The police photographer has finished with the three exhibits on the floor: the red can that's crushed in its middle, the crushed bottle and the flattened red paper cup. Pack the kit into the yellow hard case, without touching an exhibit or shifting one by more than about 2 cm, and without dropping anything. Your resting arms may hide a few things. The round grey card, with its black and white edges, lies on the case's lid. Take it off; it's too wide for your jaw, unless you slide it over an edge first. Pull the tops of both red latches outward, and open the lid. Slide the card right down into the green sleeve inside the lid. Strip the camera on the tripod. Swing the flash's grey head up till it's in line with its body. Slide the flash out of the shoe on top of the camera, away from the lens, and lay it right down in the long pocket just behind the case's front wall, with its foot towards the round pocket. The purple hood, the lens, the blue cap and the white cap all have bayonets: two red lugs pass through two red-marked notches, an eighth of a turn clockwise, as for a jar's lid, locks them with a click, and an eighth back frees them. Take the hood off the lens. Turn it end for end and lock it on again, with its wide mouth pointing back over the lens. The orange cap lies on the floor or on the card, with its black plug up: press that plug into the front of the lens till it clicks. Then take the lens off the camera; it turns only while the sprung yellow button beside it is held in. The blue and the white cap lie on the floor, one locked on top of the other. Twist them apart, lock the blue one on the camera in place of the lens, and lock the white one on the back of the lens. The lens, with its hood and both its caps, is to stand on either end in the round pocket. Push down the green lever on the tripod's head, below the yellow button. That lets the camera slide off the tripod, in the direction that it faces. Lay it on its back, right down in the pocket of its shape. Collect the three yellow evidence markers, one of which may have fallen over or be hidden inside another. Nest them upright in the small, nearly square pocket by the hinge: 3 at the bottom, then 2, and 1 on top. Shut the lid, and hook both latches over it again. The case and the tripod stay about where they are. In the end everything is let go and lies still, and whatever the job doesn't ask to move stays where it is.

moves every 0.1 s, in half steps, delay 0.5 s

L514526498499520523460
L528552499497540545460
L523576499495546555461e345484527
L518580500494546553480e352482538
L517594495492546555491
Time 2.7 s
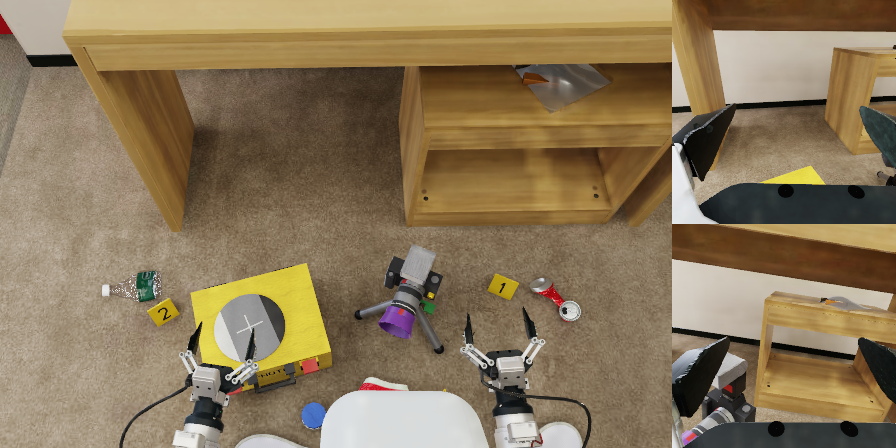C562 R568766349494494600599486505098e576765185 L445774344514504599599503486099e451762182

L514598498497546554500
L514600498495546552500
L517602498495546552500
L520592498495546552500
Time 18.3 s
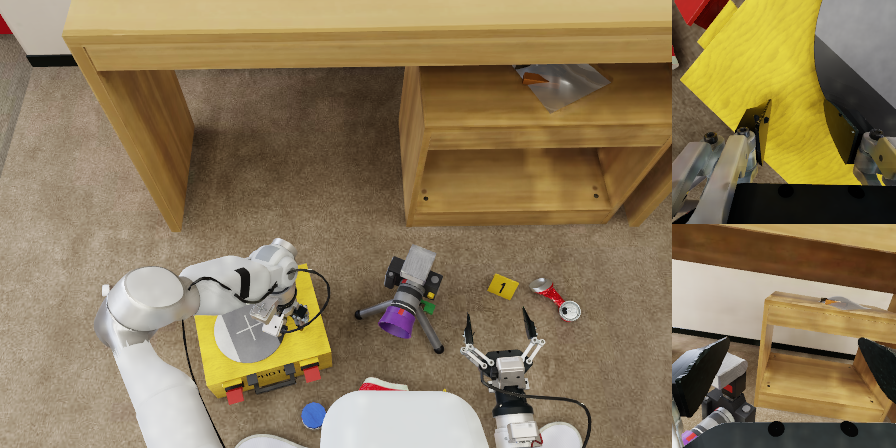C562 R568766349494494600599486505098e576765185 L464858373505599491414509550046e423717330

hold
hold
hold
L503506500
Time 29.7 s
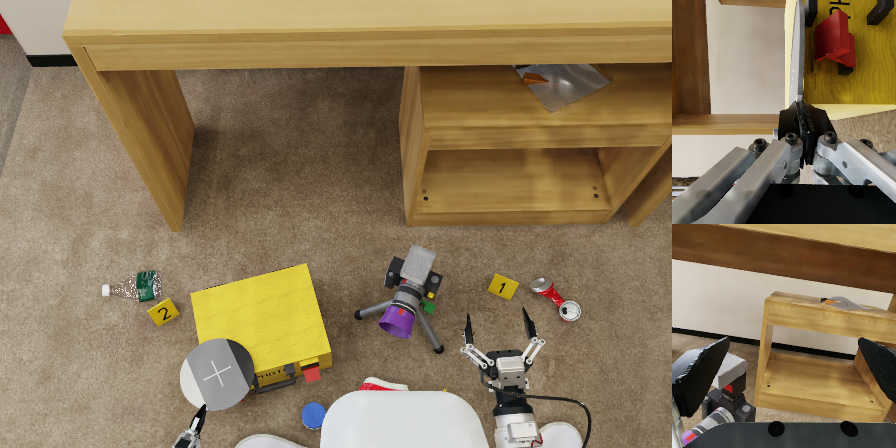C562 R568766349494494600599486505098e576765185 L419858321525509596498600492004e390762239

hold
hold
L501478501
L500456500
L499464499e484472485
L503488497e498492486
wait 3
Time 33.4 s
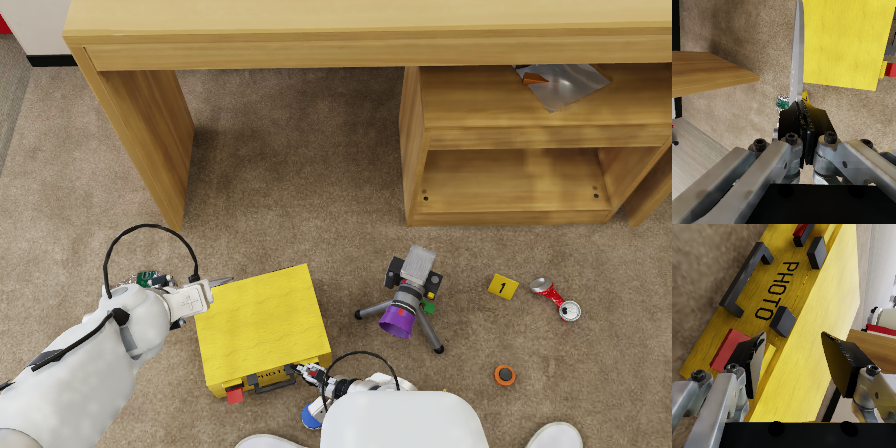C562 R470857340430559541449419529046e587796252 L424762352493588546525547415004e416639248

R459538523498510494500
R459528517497508497500
R465524512e475504532
R473526518e483502541
R482494516500502500500
R497462508497504503500
R501434507497504508500e522494510
R495418512499504511500e527494516
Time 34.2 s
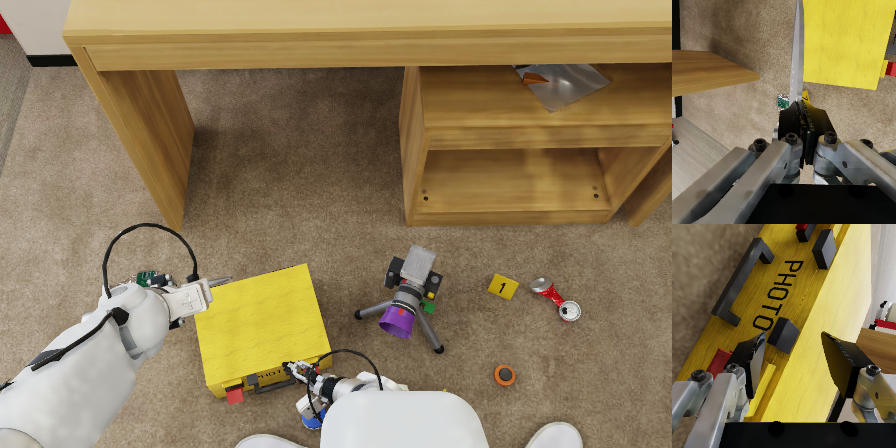C562 R464863343433561543449421534046e581798255 L424762352493588546525547415004e416639248

R490404522501502513500
R488396526499502514500
R486388536500502516500
R485384543502504517500
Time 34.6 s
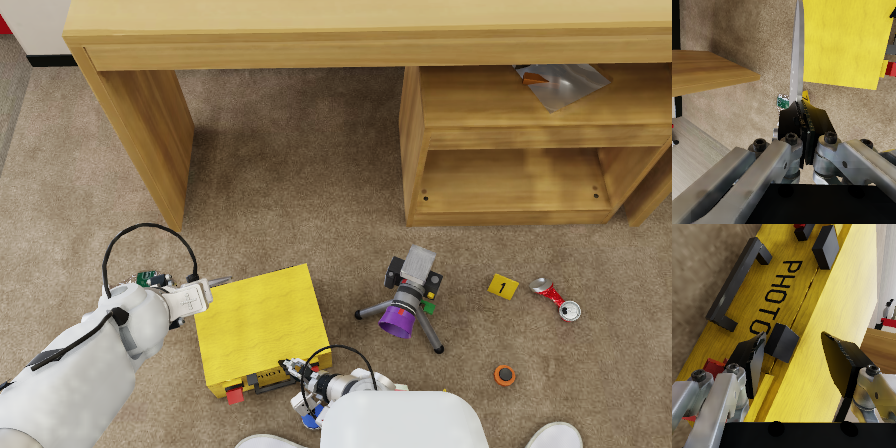C562 R463861344434563541450422538046e581798259 L424762352493588546525547415004e416639248

R483384550502504517500e505494541
R481384557500504518500e501492552
R482388564500504516500
R483396566499504514500
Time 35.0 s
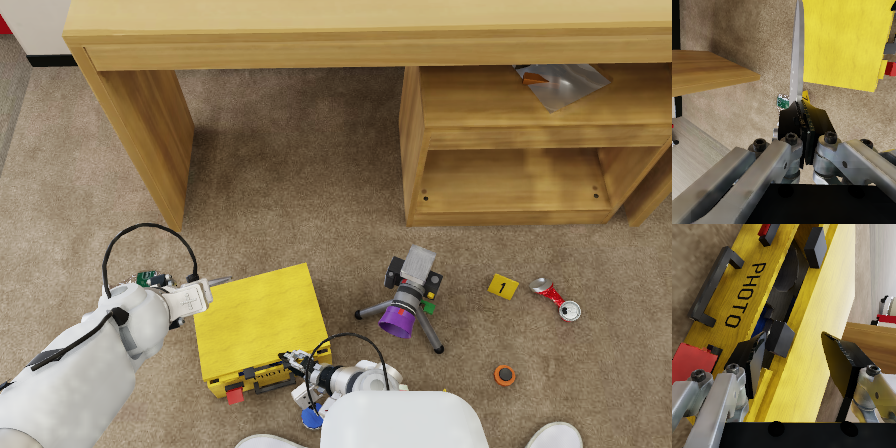C562 R463847345431561539454421541047e585797262 L424762352493588546525547415004e416639248

R488420553502504514500
R495446537502504511500e509490532
R526478530501504507500e535486522
R553492536
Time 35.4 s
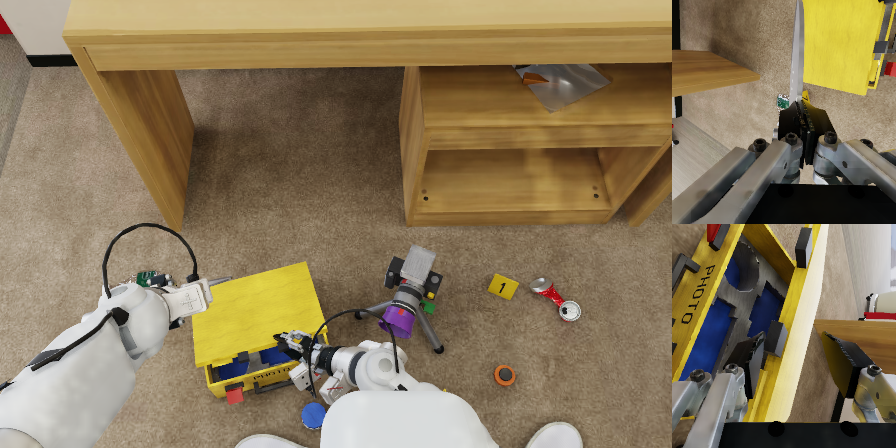C562 R461829353426556538462420546047e585796269 L424762352493588546525547415004e416639248

R563500538
R566506538
R582514548502504496500
R595522560502508493500
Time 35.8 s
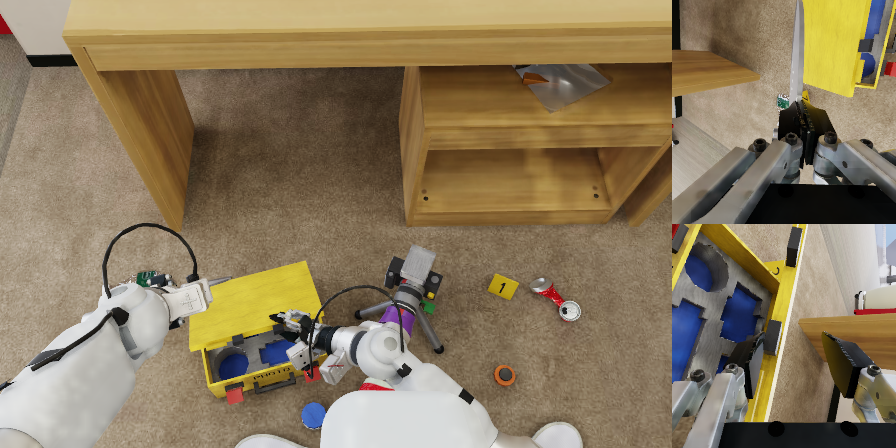C562 R460822358424552538468418548047e586795273 L424762352493588546525547415004e416639248

R570504558500506497500
R542482559
R526462578498506504500
R513446590497508508500
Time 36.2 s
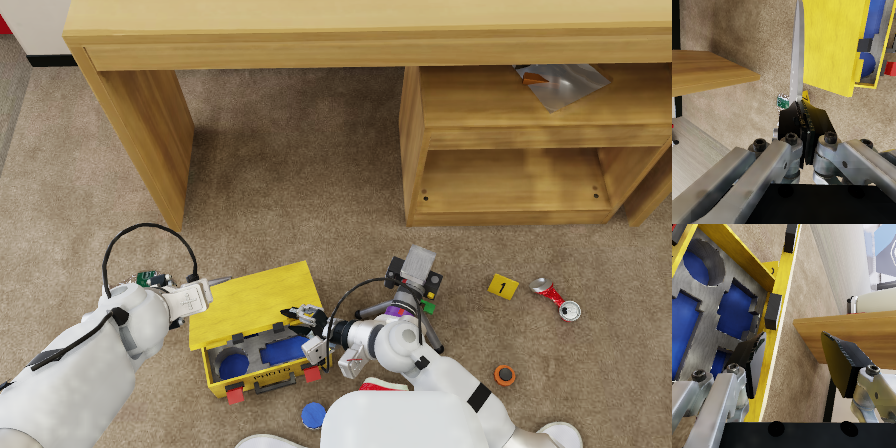C562 R472822364422550538469417546046e593792274 L424762352493588546525547415004e416639248

R488444574494504511500
R484446573492504512500
R486456574492504512500
R486462574494502511500
